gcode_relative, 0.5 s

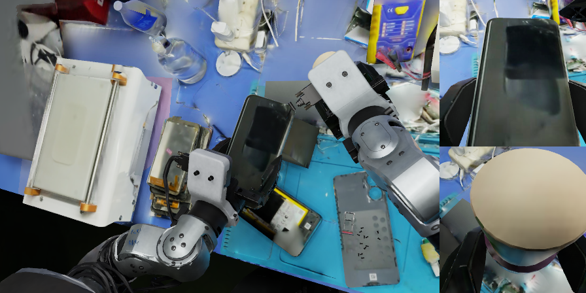R 344 -72 110, 66 47 -59, 58 -82 -1, 51. L 240 39 118, 81 -24 -54, -28 -96 1, 74. Camera 170 -197 718, 12 43 -90, 10 -90 -42

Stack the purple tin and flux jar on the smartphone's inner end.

T1 G91 G1 X-10.9 Y37.2 Z35.9 A-0.3 B-0.3 C17.5 S11.3
T2 G91 G1 X0.0 Y0.0 Z0.0 A0.0 B0.0 C0.0 S33.0
